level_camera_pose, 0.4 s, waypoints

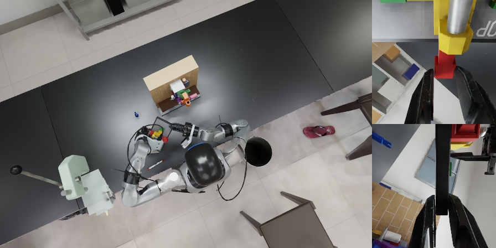R -78 1001 214, -97 -2 23, -11 -84 -53, 12. L -207 998 194, -13 77 63, -44 52 -73, 22. Camera 1189, -1 98 22, 100 1 0
R481750303403498523489416447012 L448749298487577563456552427022

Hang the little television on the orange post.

R481749303403497523490416447000 L450750298488578562456552427010
